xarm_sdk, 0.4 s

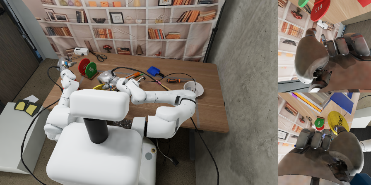R 366 166 292, 21 26 -94, -81 -49 -32, 5, tips -57 -159 226, -55 -171 226, -31 -148 132, -10 -150 128, 9 -157 121. L 623 478 238, 68 -18 -71, 30 95 4, 26, tips -58 152 217, -58 188 218, -28 156 122, -8 158 118, 12 163 109. Camera -287 -155 1106, 61 7 -79, 11 -99 0
right.set_servo_cartesian([365.9, 166.2, 291.9, -161.4, 6.4, -56.7])
right.set_gripper_position(42)
right.move_thumb(-57.4, -159.0, 225.5)
right.move_index(-54.7, -170.5, 225.7)
right.move_middle(-30.9, -147.9, 132.3)
right.move_ring(-9.9, -149.6, 128.4)
right.move_little(9.3, -156.7, 120.9)
left.set_servo_cartesian([622.7, 478.2, 238.4, 176.8, 44.9, 160.5])
left.set_gripper_position(230)
left.move_thumb(-58.2, 152.4, 216.9)
left.move_index(-57.8, 188.5, 217.9)
left.move_middle(-28.3, 155.9, 121.7)
left.move_ring(-7.9, 158.4, 118.0)
left.move_little(12.2, 163.0, 108.7)

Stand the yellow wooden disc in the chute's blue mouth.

right.set_servo_cartesian([367.1, 170.9, 281.5, -161.9, -5.5, -53.8])
right.set_gripper_position(0)
right.move_index(-54.6, -170.4, 225.6)
right.move_ring(-9.9, -149.7, 128.4)
left.set_servo_cartesian([622.6, 478.1, 238.2, 176.8, 44.9, 160.5])
left.set_gripper_position(254)
left.move_thumb(-58.3, 152.5, 216.9)
left.move_index(-57.6, 188.0, 217.8)
left.move_middle(-28.4, 155.9, 121.6)
